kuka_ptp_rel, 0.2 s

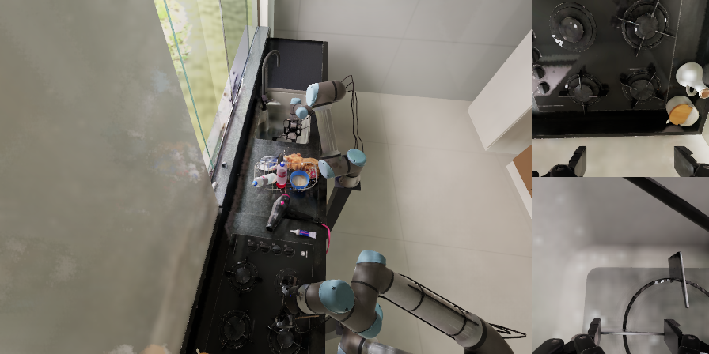R joints 24 -41 95 -126 -82 22, 383 -842 104, 1 35 -94, 100 0 1, 68. L joints 72 -127 112 -104 -82 -15, 372 455 682, 49 -2 -87, 3 100 -1, 88. Camera 383 614 1640, 8 -57 -82, -99 -14 0

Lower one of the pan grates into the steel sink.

R: PTP_REL {A1 0.19, A2 1.32, A3 -0.38, A4 -1.04, A5 -0.32, A6 0.33}
R: GRIP(81.8)
